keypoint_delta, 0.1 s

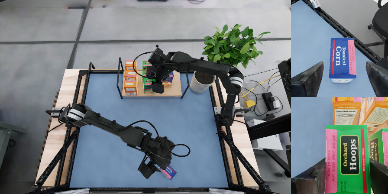R 32 739 428, -49 87 0, 0 0 100, 41. L 86 759 -5, 50 72 -49, -69 -1 -72, 53. Camera 920, 0 91 41, 100 0 0

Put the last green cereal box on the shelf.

R500506501500500506500500493 L505506496490500490509500510
